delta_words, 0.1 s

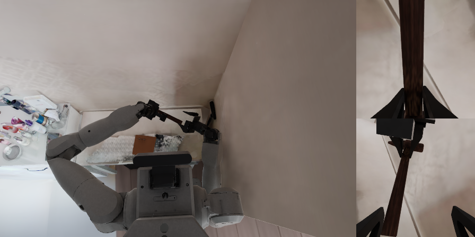R 24 1084 423, -77 30 56, 36 -52 78, 77. L -141 1128 495, 20 91 37, -47 42 -77, 21. Camera 1343, 0 93 36, 100 0 0

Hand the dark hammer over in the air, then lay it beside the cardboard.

R right 1 down 3 near 1 tipaway 0 close 1 L left 2 up 24 tipaway 3 ccw 4 tipright 1 close 21
